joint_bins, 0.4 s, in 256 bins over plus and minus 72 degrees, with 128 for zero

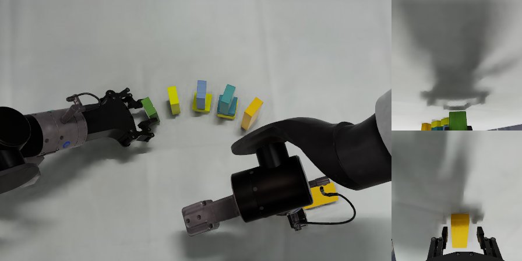R joints 105 10 -141 -119 84 55 -4, 243 -142 34, 7 -25 -96, 97 25 0, 49. L joints -84 57 129 -108 111 -5 1, 380 102 46, 34 -62 -71, 88 48 0, 30. Camera 149 2 865, 24 2 -97, 0 -100 -2

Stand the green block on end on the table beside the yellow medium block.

122 130 128 131 123 130 127 26 132 130 123 129 131 127 130 175
